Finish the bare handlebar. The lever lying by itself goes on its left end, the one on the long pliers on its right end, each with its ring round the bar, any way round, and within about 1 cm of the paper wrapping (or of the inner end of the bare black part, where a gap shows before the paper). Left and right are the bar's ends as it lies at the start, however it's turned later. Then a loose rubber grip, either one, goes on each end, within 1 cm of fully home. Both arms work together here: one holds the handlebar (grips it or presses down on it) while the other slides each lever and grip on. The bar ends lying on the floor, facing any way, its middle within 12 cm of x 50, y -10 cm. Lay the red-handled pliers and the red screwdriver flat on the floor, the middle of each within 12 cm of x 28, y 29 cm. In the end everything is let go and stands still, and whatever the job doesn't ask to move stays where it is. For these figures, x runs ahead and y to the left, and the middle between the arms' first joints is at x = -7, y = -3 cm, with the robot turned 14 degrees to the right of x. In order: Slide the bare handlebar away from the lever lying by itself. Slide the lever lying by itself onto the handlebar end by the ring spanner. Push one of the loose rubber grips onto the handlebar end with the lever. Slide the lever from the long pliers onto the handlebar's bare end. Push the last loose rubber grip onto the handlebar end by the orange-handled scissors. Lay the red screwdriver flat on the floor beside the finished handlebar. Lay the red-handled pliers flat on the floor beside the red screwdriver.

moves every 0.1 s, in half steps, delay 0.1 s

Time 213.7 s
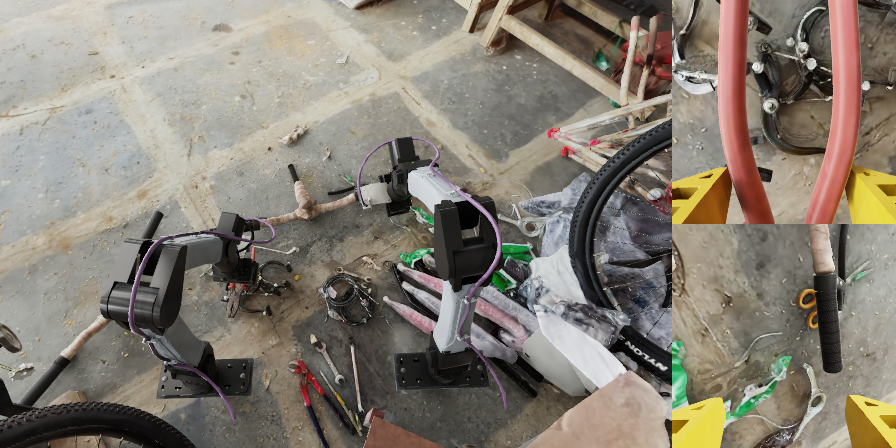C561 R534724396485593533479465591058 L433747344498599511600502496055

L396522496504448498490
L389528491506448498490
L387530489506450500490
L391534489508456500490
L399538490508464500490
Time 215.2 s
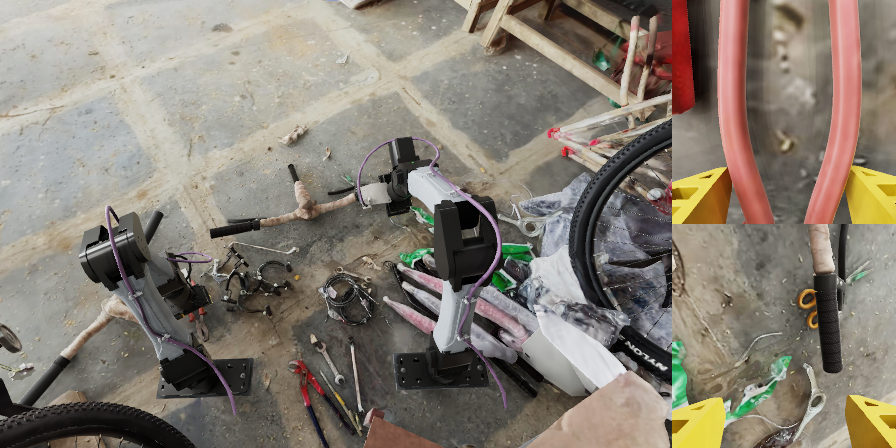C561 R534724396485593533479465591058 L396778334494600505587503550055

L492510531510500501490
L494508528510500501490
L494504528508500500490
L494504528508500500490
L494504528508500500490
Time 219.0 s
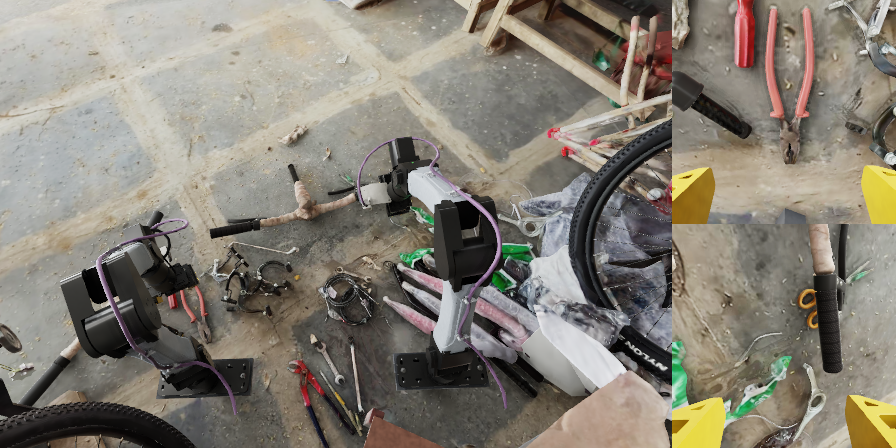C561 R534724396485593533479465591058 L396741334494600505587503549073

L498472508
L499472510
L499472510
L499472510
L498472508
L499472510
L498476508
L500482504
L500484504
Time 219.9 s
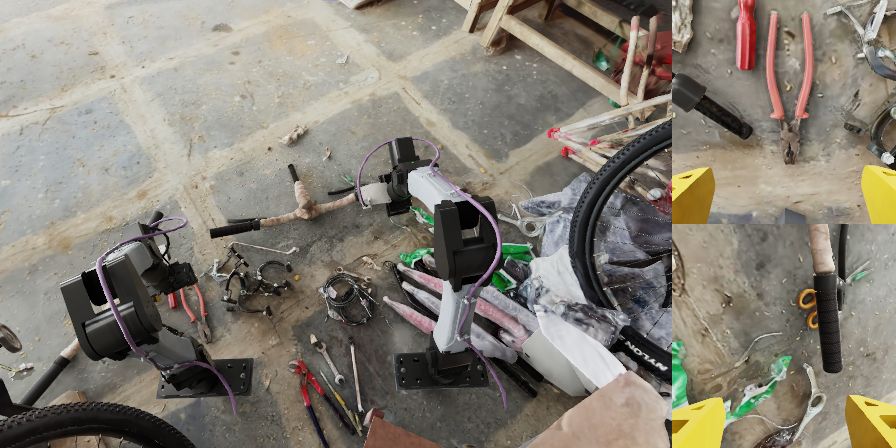C561 R534724396485593533479465591058 L396740335493600506587503550073

L500484504
L500484506
L500484506
L500484506
L500484506
L500484506
L500486504
L500490502
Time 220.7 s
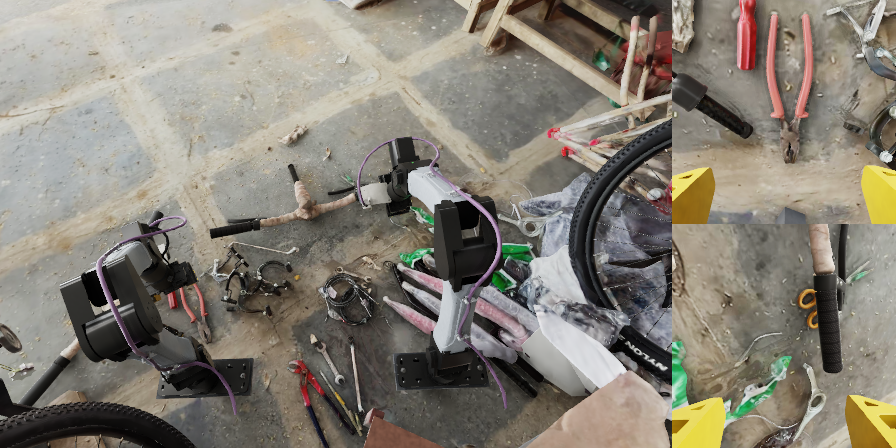C561 R534724396485593533479465591058 L396739335493600506587503550073

L500496500
hold
hold
hold
hold
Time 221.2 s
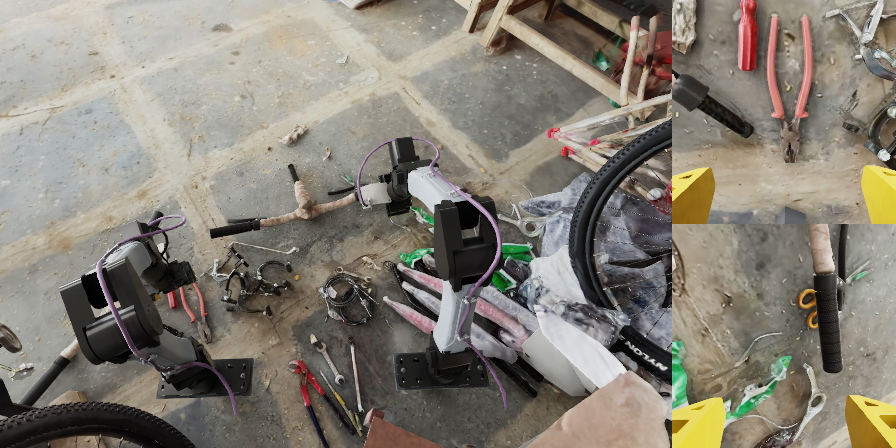C561 R534724396485593533479465591058 L396738335493600507587503550073

hold
hold
hold
hold
hold
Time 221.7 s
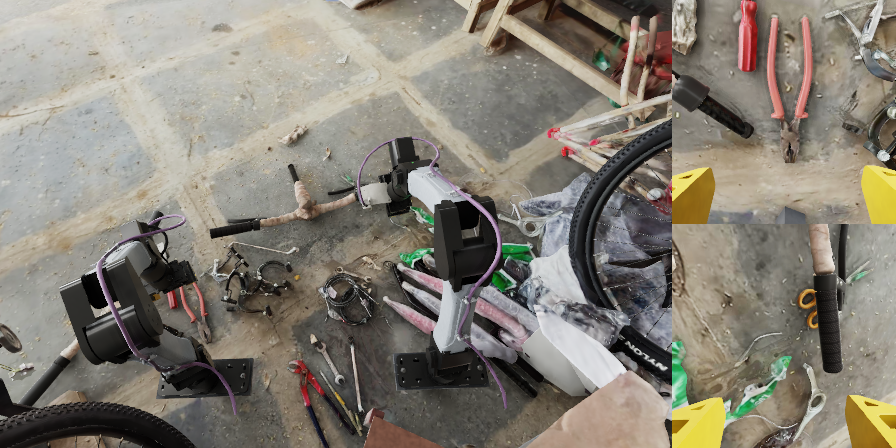C561 R534724396485593533479465591058 L396738335493600507587503550073

hold
hold
hold
hold
hold
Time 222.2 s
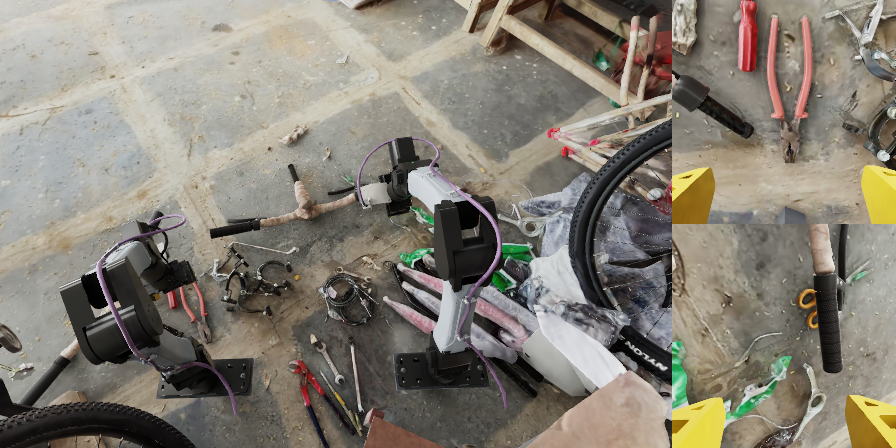C561 R534724396485593533479465591058 L396738335493600507587503550073

done
